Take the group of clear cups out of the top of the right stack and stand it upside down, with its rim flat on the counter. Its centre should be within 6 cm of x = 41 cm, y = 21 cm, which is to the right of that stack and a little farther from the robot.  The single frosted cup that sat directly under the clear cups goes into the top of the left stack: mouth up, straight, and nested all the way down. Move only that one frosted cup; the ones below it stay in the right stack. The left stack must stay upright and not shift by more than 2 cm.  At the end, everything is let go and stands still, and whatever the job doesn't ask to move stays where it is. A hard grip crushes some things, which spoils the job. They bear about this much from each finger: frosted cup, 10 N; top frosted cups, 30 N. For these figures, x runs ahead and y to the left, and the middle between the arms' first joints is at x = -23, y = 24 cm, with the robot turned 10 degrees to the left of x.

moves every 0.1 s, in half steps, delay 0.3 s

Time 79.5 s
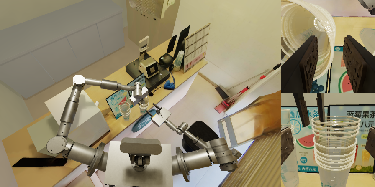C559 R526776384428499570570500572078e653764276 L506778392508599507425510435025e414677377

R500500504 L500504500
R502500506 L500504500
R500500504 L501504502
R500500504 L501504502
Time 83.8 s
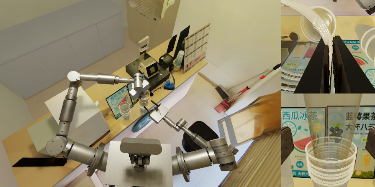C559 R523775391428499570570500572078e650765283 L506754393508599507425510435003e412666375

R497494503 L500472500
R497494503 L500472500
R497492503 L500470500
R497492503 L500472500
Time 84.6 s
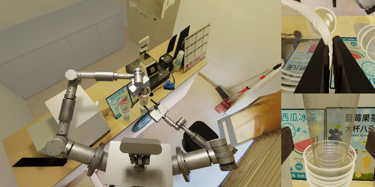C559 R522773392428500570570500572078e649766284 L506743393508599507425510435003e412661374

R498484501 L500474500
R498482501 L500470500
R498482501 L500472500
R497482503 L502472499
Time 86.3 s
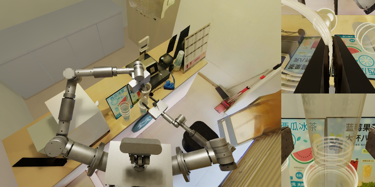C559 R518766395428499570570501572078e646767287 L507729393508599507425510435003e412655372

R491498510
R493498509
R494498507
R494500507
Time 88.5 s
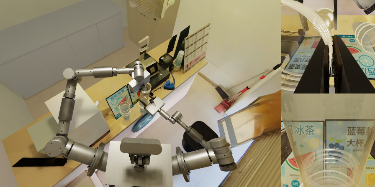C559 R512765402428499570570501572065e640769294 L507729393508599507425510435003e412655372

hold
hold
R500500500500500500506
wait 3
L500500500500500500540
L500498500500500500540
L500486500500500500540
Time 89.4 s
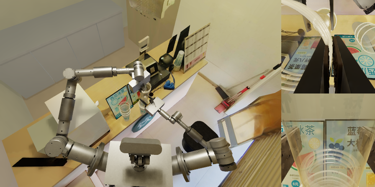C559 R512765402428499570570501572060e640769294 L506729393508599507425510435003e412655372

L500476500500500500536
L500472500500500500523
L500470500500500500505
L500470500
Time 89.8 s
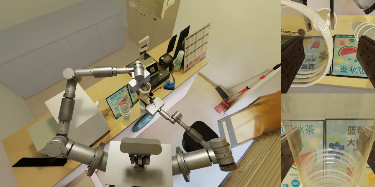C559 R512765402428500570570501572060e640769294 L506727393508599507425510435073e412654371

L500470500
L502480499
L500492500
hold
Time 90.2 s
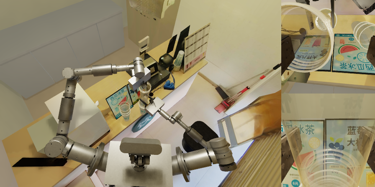C559 R512765402428500570570501572060e640769294 L506721393508599507425510435078e412652370

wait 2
R504502509496502501500e496502500
R516506535483508511500e485506500
R532512565464514527500e470512501
R546520589449520540500e458516502
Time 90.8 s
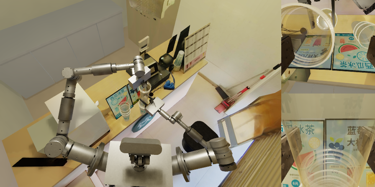C559 R513765403429500570570501571060e639769294 L507720393508599507425510435078e412652370

R557532600435524552500e445518503
R562542602423528567500e434518503
R563552593416528581500e427518501
R556558577413526591500e420516500
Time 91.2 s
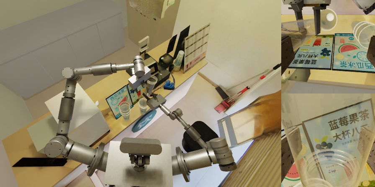C559 R521769418436507577573537557060e633771294 L507720393508599507425510435078e412652370

R544560556410524598500e420512500
R533558539409522607500e418508498
R520550522416520613500e419504496
R510540509422516613500e422502494
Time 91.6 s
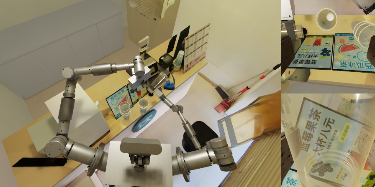C559 R534781436444521580535594500060e618774294 L507720393508599507425510435078e412651370

R506528498432512609500e427498495
R507516495440512604500e435496494
R505512491448510592500e444494494
R505506491462508573500e455494494
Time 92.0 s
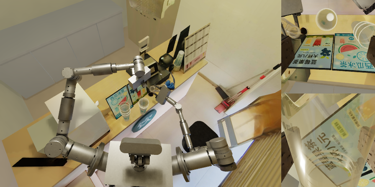C559 R538791440435517574450563441060e600775294 L507720393508599507425510435078e412651370

R506502493475506555500e466496496
R505502496485502534500e480496499
R502500499494500513500e494498500
hold
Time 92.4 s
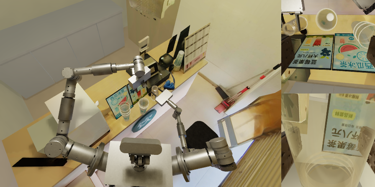C559 R540793438433504574426511433061e591774293 L507720393508599507425510435078e412651370

hold
hold
hold
L504536509e502514506
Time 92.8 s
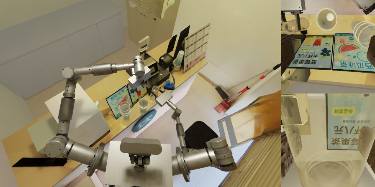C559 R540794438433501575425500433061e589774293 L507720393508599507425510435078e413654371

L505626524503496501500e507552519
L501722525503494503500e508594531
L495772498499498503500e508618531
L489752468496504500500e504612522
L489668461496506500500e501578513
L492568480e500532504
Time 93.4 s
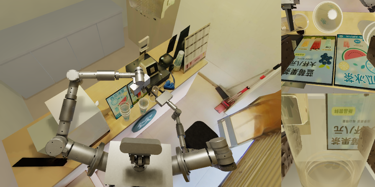C559 R540794438433501575425500433061e589774293 L507751397507599509426512434078e413663374

L499512496
hold
hold
hold
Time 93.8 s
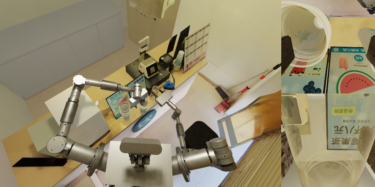C559 R540794438433501575425500433061e589774293 L505780391507600507424509436078e414678377

hold
R499506498 L501506502500500500460
R500510500 L503512503500500500460
R500510500 L503514501500500500464
R500510500 L503512501500500500482
R500510500 L501512502500500500492
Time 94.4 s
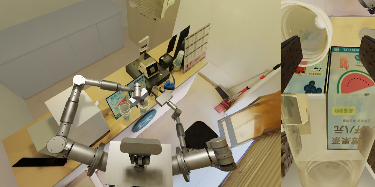C559 R540794438433500575425500433061e589774293 L506780392507599507425510435042e414678377

R500508500 L501510502
R500508500 L500508500
R500508500 L500508500
R500506500 L502508499
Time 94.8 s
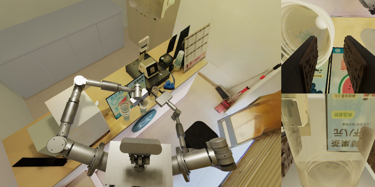C559 R540796438433500575425500433061e589774293 L506782392507599507425510435026e415679377

R500504500 L503506501
R500504500 L501506502
R500506500 L500506500
R500504500 L500506500
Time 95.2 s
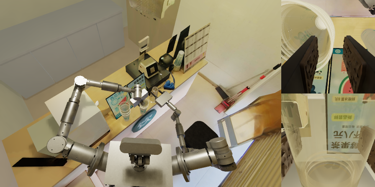C559 R540798438433500575425500433061e589774294 L506784392507599507425510435025e415680377

R500504500 L500504500
R500504500 L500504500
R500504500 L502506499
R500504500 L501506502
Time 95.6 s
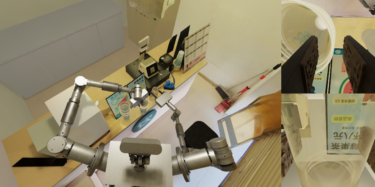C559 R540798438433500575425500433061e589774294 L507785393507599507425510435025e416680377

R500504500e511502500 L500504500
R500504500e511502500 L500504500
R502506499 L500506500
R500506500 L500506500
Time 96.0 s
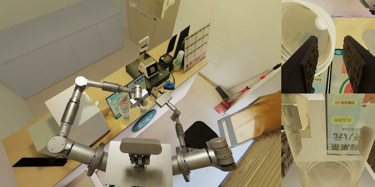C559 R539799438433500575425499433061e589774294 L507786393507599507425510435025e416681377

hold
hold
hold
hold
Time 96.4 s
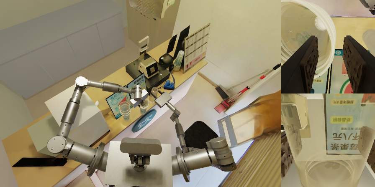C559 R539799438433499574426499433061e590774294 L507787393507599507425510435025e416681377

R502500499500500500518 L500500500500500500481
R500500500500500500518 L500500500500500500481
R500500500500500500507 L500500500500500500495
hold
hold
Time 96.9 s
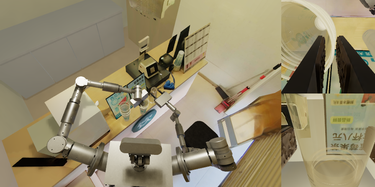C559 R539799438433499574426499433075e590774294 L507787393507599507425510435008e416681377

hold
hold
hold
hold
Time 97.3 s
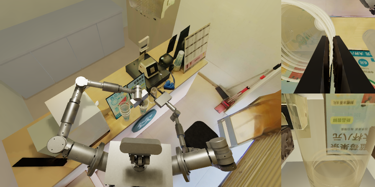C559 R539800438433499574426499433078e590774294 L507787393507599507425510435003e416681377

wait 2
R505498496 L500488500
R509498490 L501476502
R510498487 L502472499
R510498487 L500470500
R512498487 L500470500
R512498487 L501470502
R511498489 L500472500
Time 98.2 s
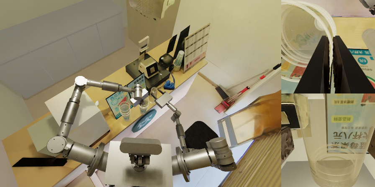C559 R541799437433499575425499433078e590774293 L507783393508599507425510435003e416679377

R511498489 L500472500
R507498491 L500480500
R507498491 L501478502
R509494490 L500474500
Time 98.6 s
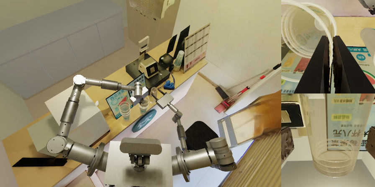C559 R543798434433499575425499433078e591775290 L507777393508599507425510435003e415677376

R510492487 L500470500
R510494487 L500472500
R510494487 L500472500
R511492489 L500470500
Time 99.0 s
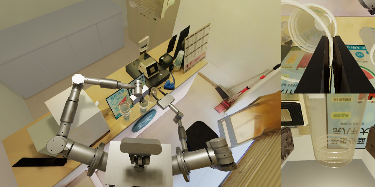C559 R545797432433499575425499433078e592775287 L507772393508599507425510435003e414674376

R511494489 L500470500
R510494487 L500472500
R507496491 L501480502
R506494493 L500480500
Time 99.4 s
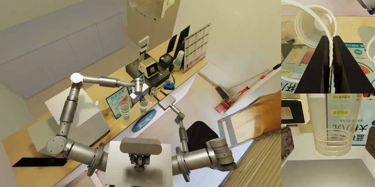C559 R547796430433499575425499433078e593776285 L507766393508599507425510435003e413671376

R506488493 L500474500
R508486493 L500470500
R508486493 L500470500
R508488493 L500472500
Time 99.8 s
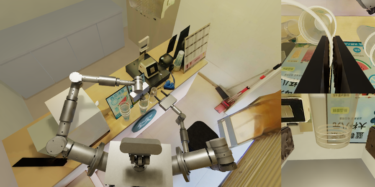C559 R549794428433499575425499433078e594776282 L507761393507599507425510435003e413669375

R506488493 L501472502
R506486493 L500470500
R505486491 L500470500
R506492493 L500480500
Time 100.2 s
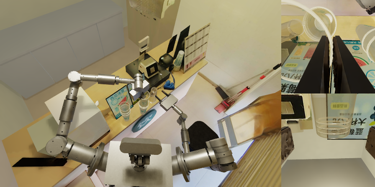C559 R550791426433499575425499433078e594776280 L507755393507599507425510435003e413666375

R503490497 L500480500
R501484497 L500474500
R501482497 L500470500
R504484499 L500472500
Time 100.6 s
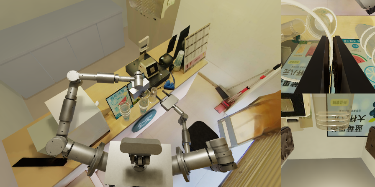C559 R551788425433499575425499433078e595776279 L507750393507599507425510435003e412664374

R504484499 L500470500
R501484497 L500470500
R501484497 L500470500
R503484497 L500472500
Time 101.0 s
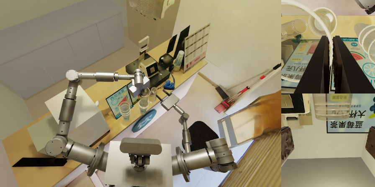C559 R552785424433499574426499433078e596776278 L507745393508599507425510435003e412662374

R502488499 L501480502
R500496500 L501492502
hold
hold
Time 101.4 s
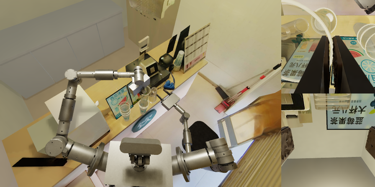C559 R552782424433499574426499433078e597776277 L507739393508599507425510435003e412659373

hold
L484488493497500499500e480494499
L443456475e436480496
L392426455497498497500e383466487
L358412441e349460472
L346418432502500499500e345466456
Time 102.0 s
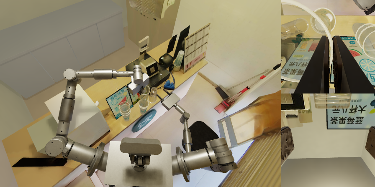C559 R552782424433499575425499433078e597776277 L504736392508600506425510435003e407658372

L363438438505500502500e369476453
L411464460e417488464
L464486486e465496484
L493498499
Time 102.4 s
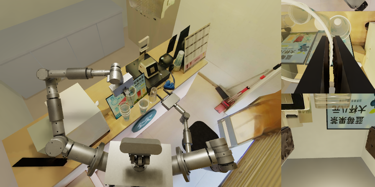C559 R552782424433499575425499433078e597776277 L472718377508600506424510435003e380651366

hold
hold
hold
L499512498
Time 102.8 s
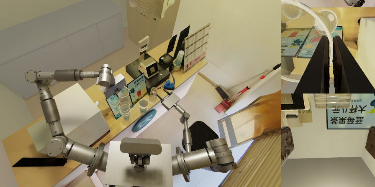C559 R552782424433499575425499433078e597776277 L467716375508599507425510435003e372650363

L499524498
L497530499
L497530499
L499528498
L499528498
L499530498
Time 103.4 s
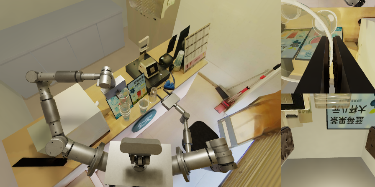C559 R552782424433499575425499433078e597776277 L467722374508599507424510435003e372651363

L499520498
L500518500
L500524500
L498530501
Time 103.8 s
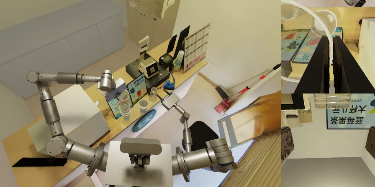C559 R552782424433499575425499433078e597776277 L467726374508599507425510435003e371653364

L498530501
L500528500
L500528500
L500530500
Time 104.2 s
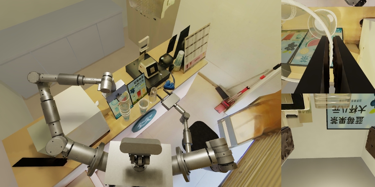C559 R552782424433499575425499433078e597776277 L467731374508599507425511435003e371655365

L500520500
L499518498
L500524500
L500530500
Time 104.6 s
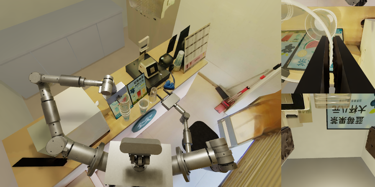C559 R552782424433499575425499433078e597776277 L467737374508599507425510435003e371657365

L500530500
L500530500
L499528498
L499528498
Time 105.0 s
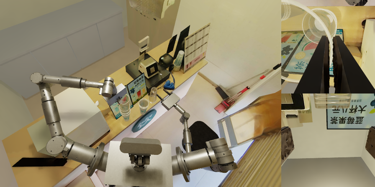C559 R552782424433499575425499433078e597776277 L467742374508599507425511435003e371658366

L500518500
L500520500
L500526500
L499530498
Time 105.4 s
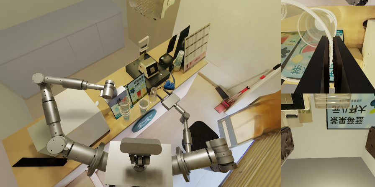C559 R552782424433499575425499433078e597776277 L467748374508599507425510435003e371661367

L500530500
L500528500
L499528498
L499526498
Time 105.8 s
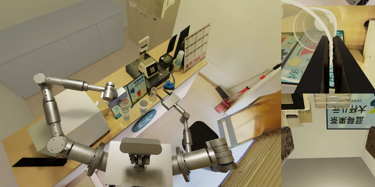C559 R552782424433499575425499433078e597776277 L467753374508599507425511435003e372662368

L500520500
L500518500
L500518500
L500518500
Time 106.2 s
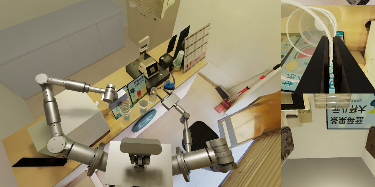C559 R552782424433499575425499433078e597776277 L467759374508599507425510435003e372665369

L500516500
L498516501
L500514500
L499512498
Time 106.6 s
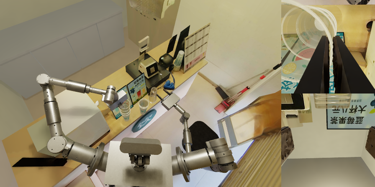C559 R552782424433499575425499433078e597776277 L467762375508599507425510435003e373666369

L499510498
L500510500
L500510500
L500508500
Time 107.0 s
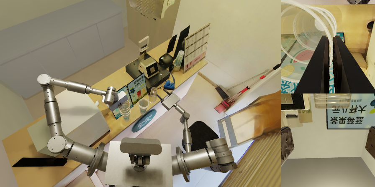C559 R552782424433499575425499433078e597776277 L467764374508599507425510435003e373667370

L500506500
L500506500
L500506500
L500506500
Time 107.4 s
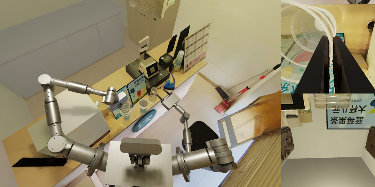C559 R552782424433499575425499433078e597776277 L467766374508599507425510435003e373668370

L500506500
L500506500
L500504500
L500504500
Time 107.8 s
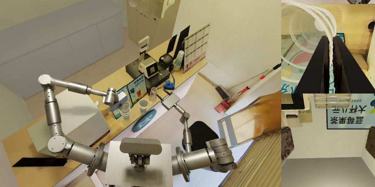C559 R552782424433499575425499433078e597776277 L467767375508599507425510435003e373669370

L500506500
L500506500
L502504499
L502504499
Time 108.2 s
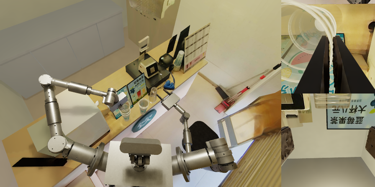C559 R552782424433499575425499433078e597776277 L467768375508599507425510435003e374669370

L499506498
hold
hold
hold
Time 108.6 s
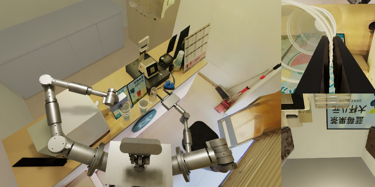C559 R552782424433499575425499433078e597776277 L467769374508599507425510435003e374669370

hold
L501498502500500500540
L501498502500500500540
L500488500500500500540
L499476498500500500518
